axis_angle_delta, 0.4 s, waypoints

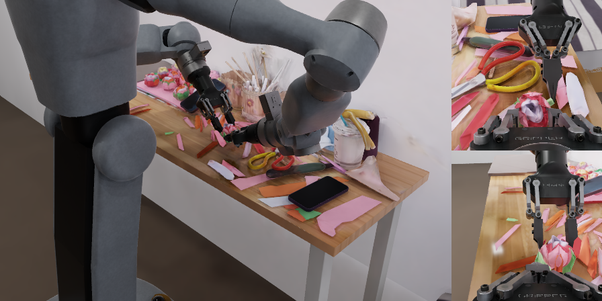R 309 -95 60, 11 88 -45, 99 -12 0, 0. L 340 -77 58, -9 -75 -66, -99 13 0, 35. Camera -479 -906 662, 61 62 -49, 72 -70 0

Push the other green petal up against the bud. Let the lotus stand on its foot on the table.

right position: 0.0 -0.2 1.2; rotation: 0.43 -0.51 -0.74 0.4
left position: 0.0 0.0 0.0; rotation: 0.02 0.14 -0.99 0.1; gripper: 3.2
